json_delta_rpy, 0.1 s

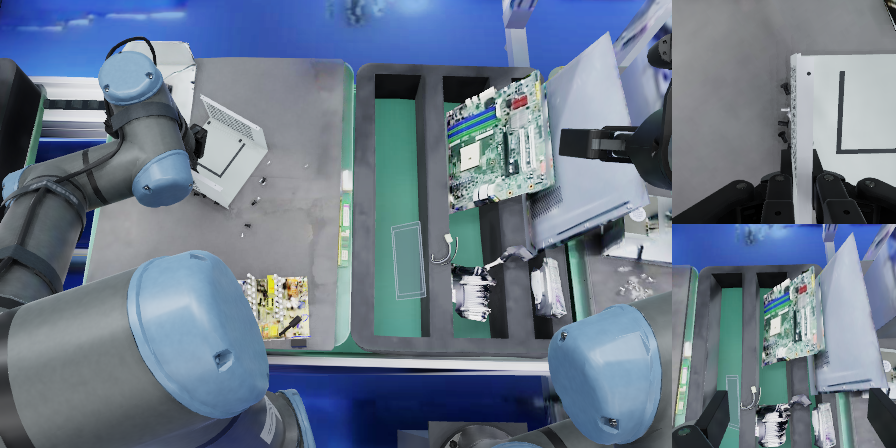R 374 -295 444, 48 -1 -87, -3 -100 0, 88. L 493 270 71, 0 0 -100, 86 -51 0, 12. Camera 90 2 992, 32 1 -95, 1 -100 0

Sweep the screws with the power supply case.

{"left": {"position": {"x": -5.3, "y": 3.3, "z": 0.5}}}
